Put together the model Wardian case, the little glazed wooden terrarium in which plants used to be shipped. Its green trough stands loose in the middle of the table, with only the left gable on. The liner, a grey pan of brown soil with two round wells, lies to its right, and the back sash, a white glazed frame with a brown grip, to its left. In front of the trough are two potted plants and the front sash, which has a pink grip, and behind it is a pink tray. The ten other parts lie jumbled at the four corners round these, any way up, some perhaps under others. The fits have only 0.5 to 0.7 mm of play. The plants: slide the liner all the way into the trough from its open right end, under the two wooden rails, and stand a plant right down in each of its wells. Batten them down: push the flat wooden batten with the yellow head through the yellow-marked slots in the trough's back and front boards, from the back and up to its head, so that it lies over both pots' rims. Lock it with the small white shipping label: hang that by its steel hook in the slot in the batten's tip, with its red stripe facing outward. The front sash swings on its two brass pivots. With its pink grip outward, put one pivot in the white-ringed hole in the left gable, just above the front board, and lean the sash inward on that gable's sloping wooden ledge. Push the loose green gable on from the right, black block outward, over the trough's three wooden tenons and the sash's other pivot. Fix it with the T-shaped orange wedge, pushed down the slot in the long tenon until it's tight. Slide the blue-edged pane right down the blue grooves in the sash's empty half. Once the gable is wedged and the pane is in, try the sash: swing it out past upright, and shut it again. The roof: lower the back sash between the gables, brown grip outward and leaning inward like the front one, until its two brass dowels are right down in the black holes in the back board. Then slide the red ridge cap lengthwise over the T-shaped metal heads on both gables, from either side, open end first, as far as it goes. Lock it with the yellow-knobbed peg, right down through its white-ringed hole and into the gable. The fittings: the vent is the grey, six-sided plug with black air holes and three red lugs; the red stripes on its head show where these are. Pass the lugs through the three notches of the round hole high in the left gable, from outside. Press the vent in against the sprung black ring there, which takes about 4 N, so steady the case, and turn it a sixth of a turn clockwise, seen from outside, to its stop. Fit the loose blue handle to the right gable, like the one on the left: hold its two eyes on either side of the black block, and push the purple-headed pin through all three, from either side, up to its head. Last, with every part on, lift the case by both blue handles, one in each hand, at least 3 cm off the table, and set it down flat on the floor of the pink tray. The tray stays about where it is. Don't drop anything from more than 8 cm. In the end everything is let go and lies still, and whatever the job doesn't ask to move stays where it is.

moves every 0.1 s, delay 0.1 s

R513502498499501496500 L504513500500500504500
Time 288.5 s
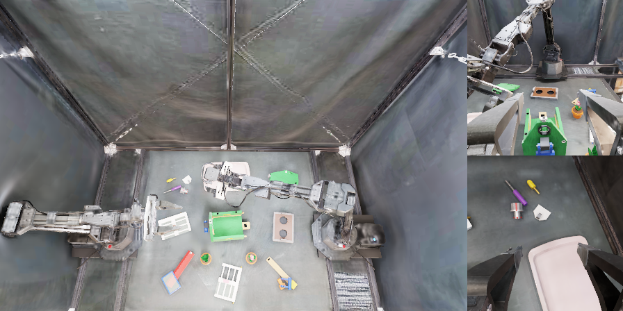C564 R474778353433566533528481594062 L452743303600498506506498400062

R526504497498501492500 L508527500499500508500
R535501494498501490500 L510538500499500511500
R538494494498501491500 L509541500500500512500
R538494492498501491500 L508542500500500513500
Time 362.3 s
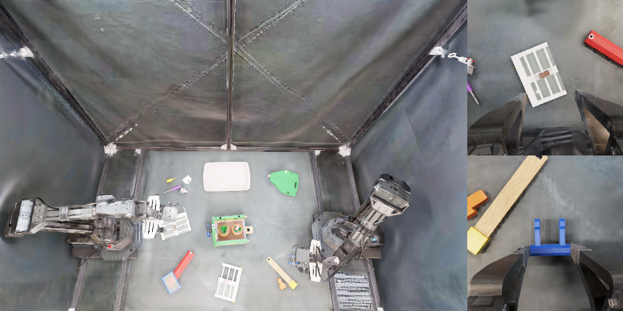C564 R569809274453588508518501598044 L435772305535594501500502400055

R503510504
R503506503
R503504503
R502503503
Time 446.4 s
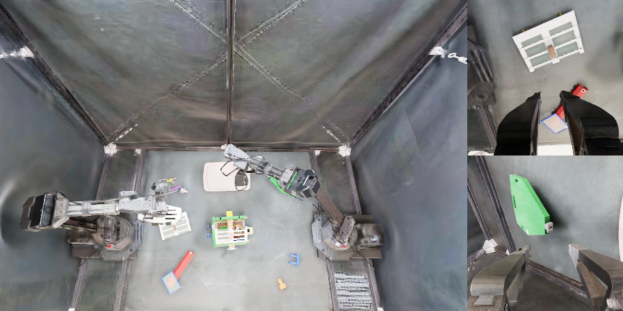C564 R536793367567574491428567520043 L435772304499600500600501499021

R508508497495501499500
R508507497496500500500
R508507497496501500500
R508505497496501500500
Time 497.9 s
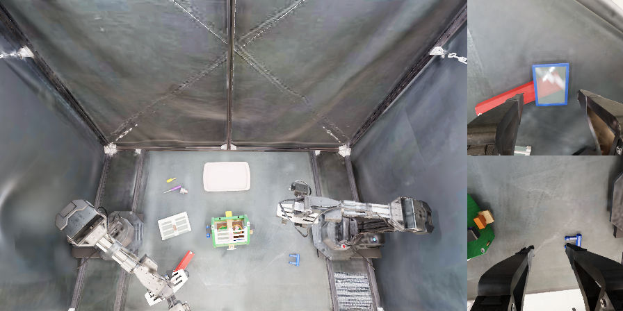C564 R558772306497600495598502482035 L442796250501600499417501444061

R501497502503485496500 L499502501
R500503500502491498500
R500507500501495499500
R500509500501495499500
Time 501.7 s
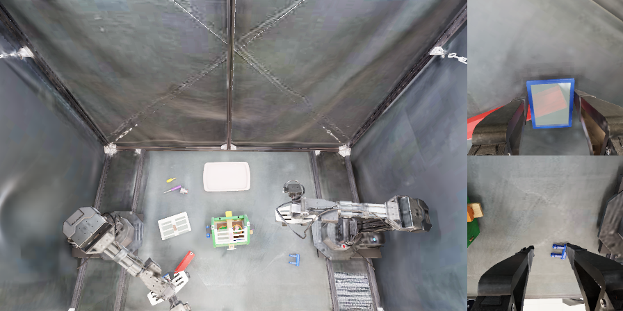C564 R558775307501600499600499500035 L442807250501600500417501445049

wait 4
R498501498498506500500 L501490499
R498503496496510499500 L502481500
R496503494494516498500 L509476500501502499490
R494504493492519497500 L517472498501505497490
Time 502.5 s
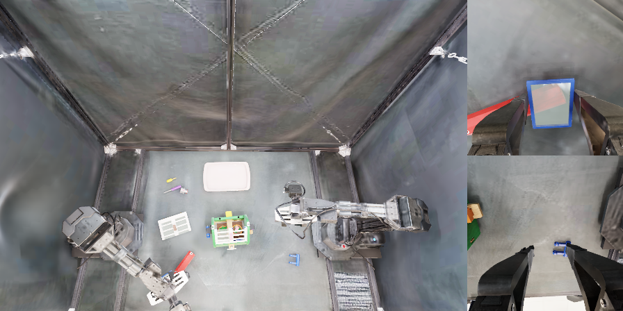C564 R558776305503600496600497493035 L442805250500600502416501445049

R492502494492519498500 L529474499503508496490
R492501495493517498500 L537476500505511495490
R492499496494515499500 L536481502505510495490
R493499496494514499500 L538486504506509496490
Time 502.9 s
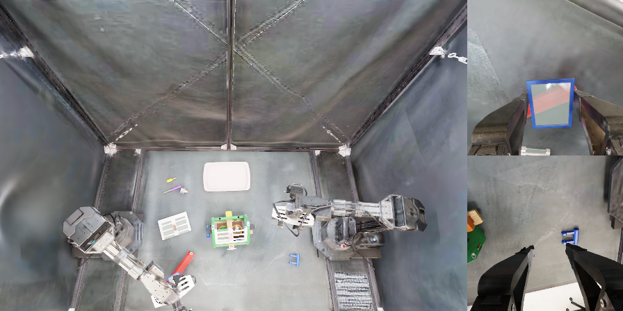C564 R556777303505599487596492473035 L450797249504600506411506455049

R493499496494514498500 L542487505507510496490
R492500496495514498500 L544488506508511496490
R492499496495514498500 L545489508508510496490
R492499496494514498500 L545489509508510495490
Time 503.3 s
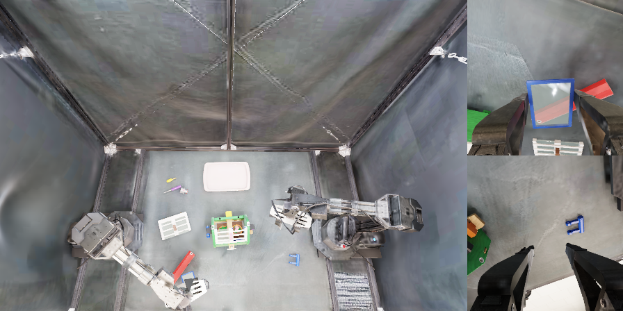C564 R554778301506598479590486458035 L465793249510598515405514471049

R492499497494515498500 L546490511509510495490
R494498498496510499500 L531492509506506497490
R494498498496510499500 L531492509506506497490
R493499498496512498500 L536492512508507497490
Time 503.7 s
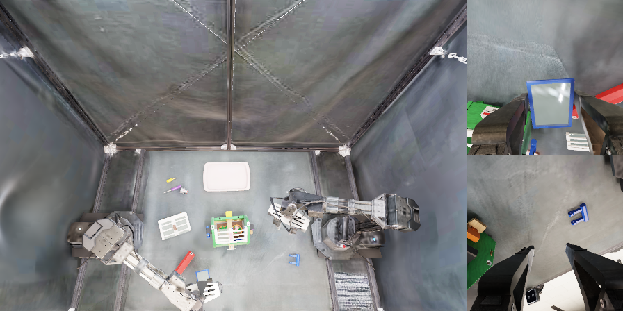C564 R553779300505596474584481449035 L476792251515597522403519482049

R491499498495514497500 L543491514509509496490
R493498499496510499500 L531492512506505497490
R493497498496510499500 L530493513507504498490
R493498498495512498500 L536492515509506498490
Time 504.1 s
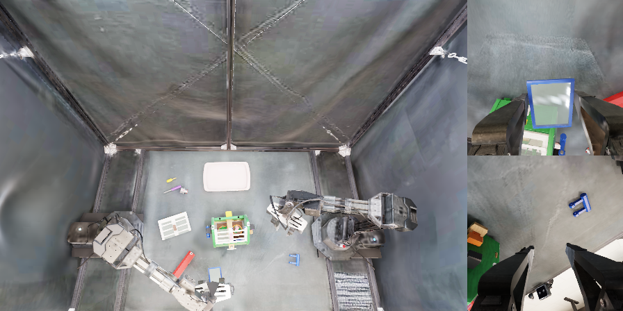C564 R551779298505595469576476440035 L486791253519594529403522494049

R492498497495514497500 L542492518511508497490
R491498497494515497500 L543493522512507497490
R490498497494515497500 L543494523512507498490
R490498498494514497500 L542494523512507498490
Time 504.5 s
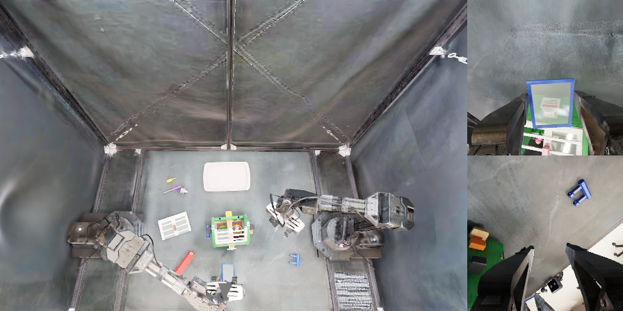C564 R549780297504592462563468430035 L501791258524588540403522509049

R490498498494514496494 L541495524512506498490
R489497497494515496494 L540496527514506498490
R490497497494514496500 L536495526513505499490
R489497498494515496500 L535496528513505499490
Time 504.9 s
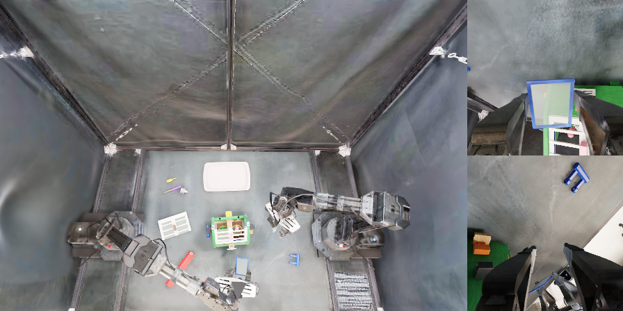C564 R546780296503590456550460423030 L513793265528581552404519522049

R489497498493517495500 L535498530514505499490
R491497498494514497500 L528498526511503499490
R489497499493515496500 L524498525510502499490
R487497498492517495500 L523498524510502499490
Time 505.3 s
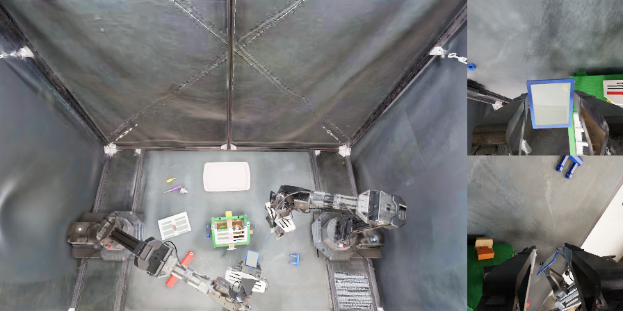C564 R544780295501587450536453419030 L521796271530574560405514530049

R485497498491520493494 L517496519507501499490
R485498498491520493494 L510492513504500498490
R484498498491520493494 L505489509
R483497499491520493500 L504489506
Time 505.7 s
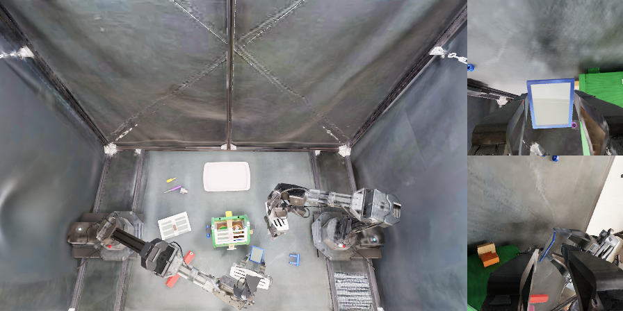C564 R540781293497581441510442419023 L525798274530570565406511533049

R483497500491520492500 L504489506
R483497499490519492500 L503489505
R484498499491518493500 L503489505
R486498500492515494500 L502491504
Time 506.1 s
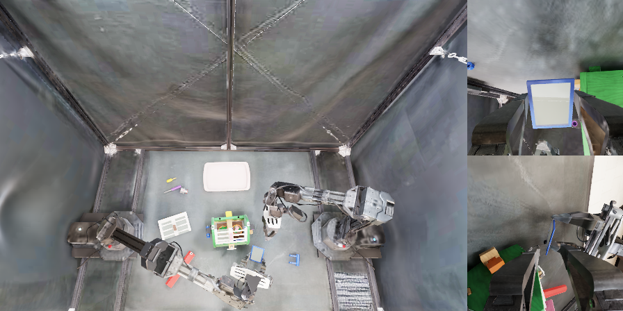C564 R535782292493575434487434426022 L526798275531569565406511533049

R487497500494513495500 L502491502
R490497501495510497500 L501493501
R492498499496508498500 L501493500
R492499498496507499500 L501495499
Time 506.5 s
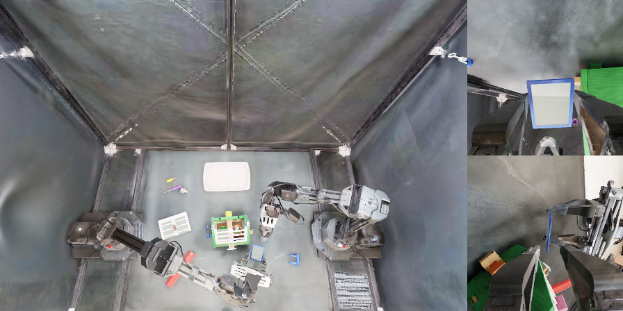C564 R532782292490572431476431431022 L526797276531569565406512532049

R492500497496508498500 L500498500
R494499498497506498500
R497498499498504499500
R499498499
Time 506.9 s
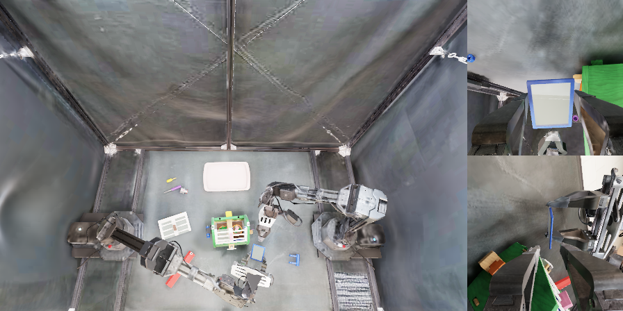C564 R530783292487571431471431434022 L526796276531569565406512532049

R500497498 L500502500
R500497499
R500497499
R500497500 L499502500
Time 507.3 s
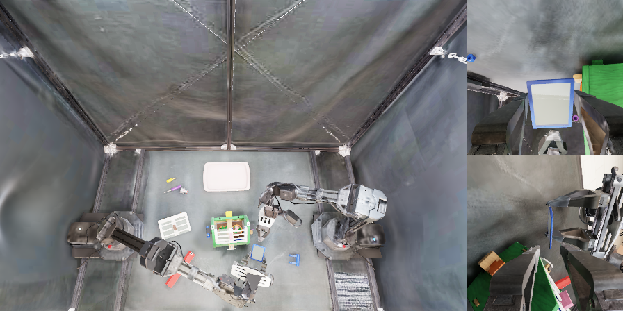C564 R530783291487571430470430435022 L526796276531569565406512532050

R501497499
R500497500
R500498500
L499502500
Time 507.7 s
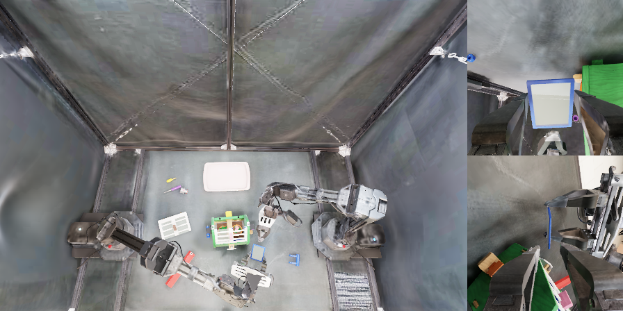C564 R530783291487570430470430436022 L526796276531569565406512532050

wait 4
R500504496
R499509492500501499500
R498511489
R498512487
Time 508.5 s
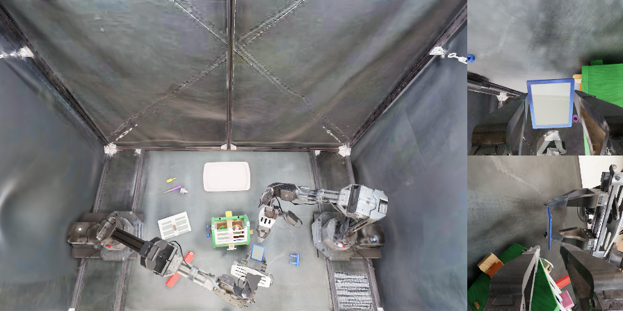C564 R530784290485570430469430436022 L526796276531569565406512532050

R499512487
R500511489
R499511490
R500511490
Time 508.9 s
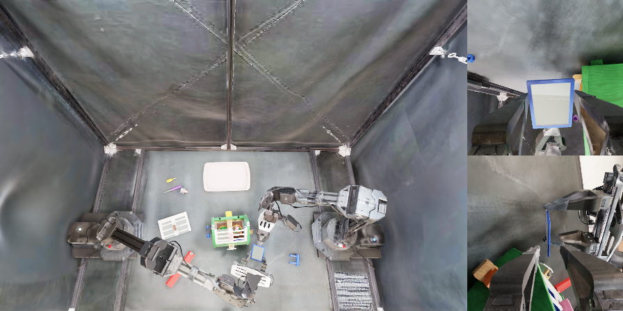C564 R529786288485570430468430436022 L526796276531569565406512532050

R499511491
R500511491
R500508493
R501507494
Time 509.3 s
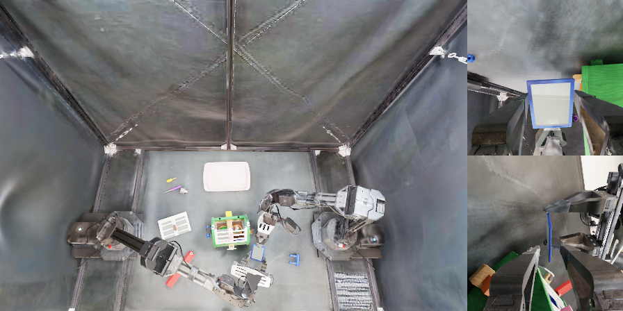C564 R529788286485570430468430436022 L526796276531569565406512532050

R501506495
R501505495
R500505496
R501504496
R501503497
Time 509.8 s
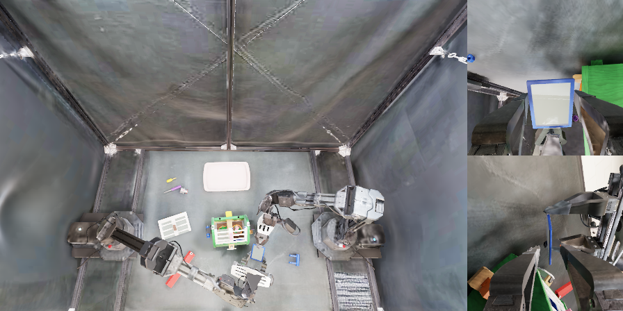C564 R529789285485570430468430436022 L526796276531569565406512532050

R500502498
hold
hold
hold
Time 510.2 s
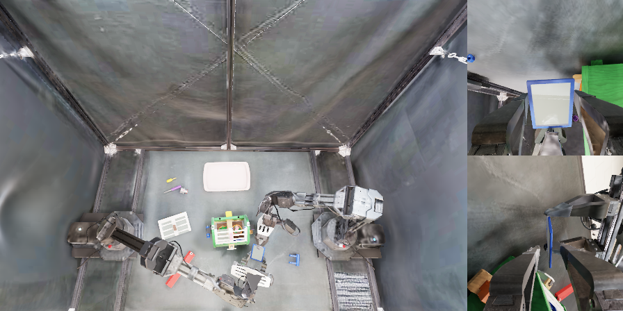C564 R529789284486570430468430436022 L526796276531569565406512532050

hold
R500500500500501500479
R500500501500501500479
R500500500500501500491
hold
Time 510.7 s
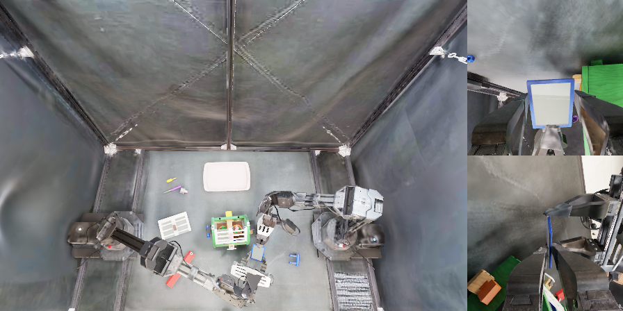C564 R529789284486570430468430436002 L526796276531569565406512532050

hold
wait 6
L500499500500500500514
L501499500500500500514
L501500500500500500512
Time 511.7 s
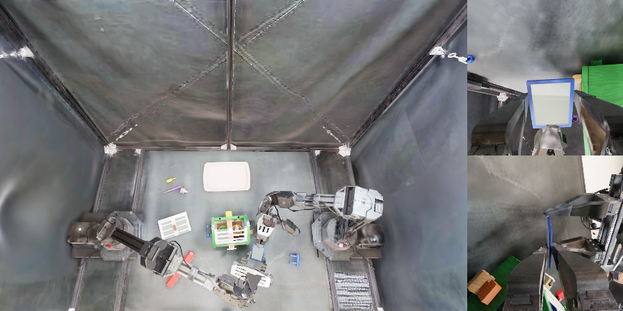C564 R529790284486570430468430436002 L526796276531569565406512532055

hold
hold
hold
hold
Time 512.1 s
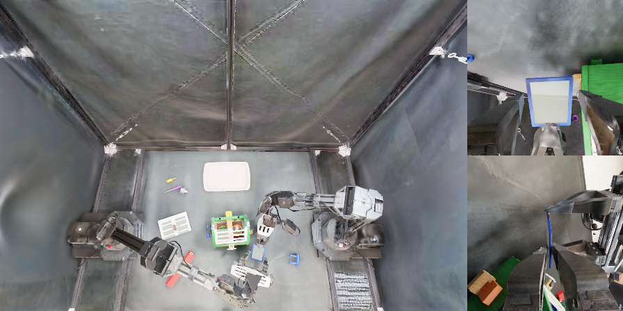C564 R529790284486570430468430436002 L526796276531569565406512532061

L497495493
L493489487
L489479482499499501500
L487468474
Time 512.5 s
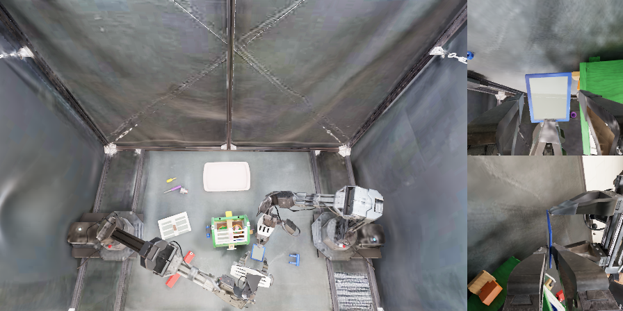C564 R529790284486570430468430436002 L525794275530569566406511531061

L491473480
L491467489496498498500
L489463498495496498500
L486456502494494498500
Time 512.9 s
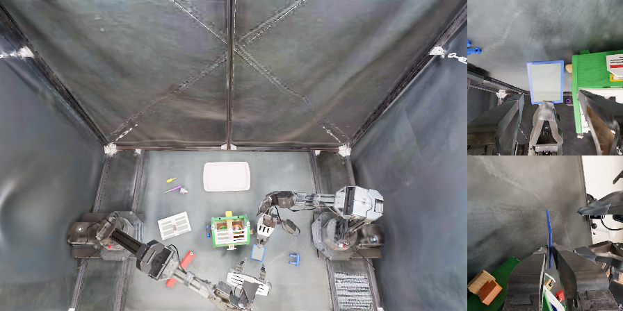C564 R529790284486570430468430436002 L521784269528571565405511529061

L485455506492494498500
L484457510491493499500
L484458514491493499500
L489474513494495500500
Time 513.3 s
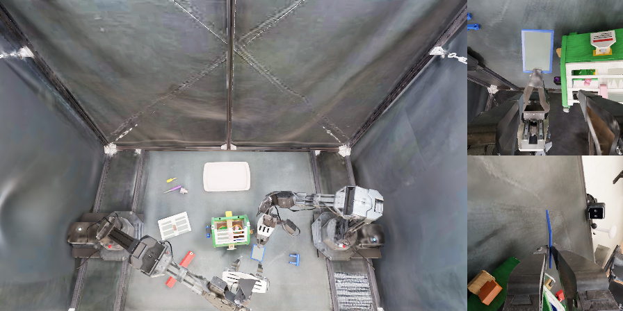C564 R529790284486570430468430436002 L516770271525576560403515521061

L488475515493494500500
L484474517492493500500
L481467520490492500500
L486477517493494500500
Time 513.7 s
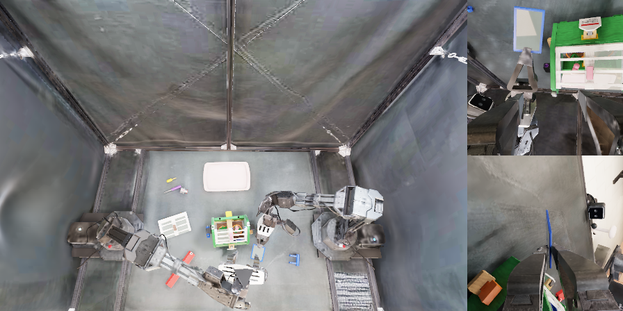C564 R529790284486570430468430436002 L512761275522581555402517514061

L485479517492493500500
L482478518489492500500
L480474519488491499500
L479473524487490499500
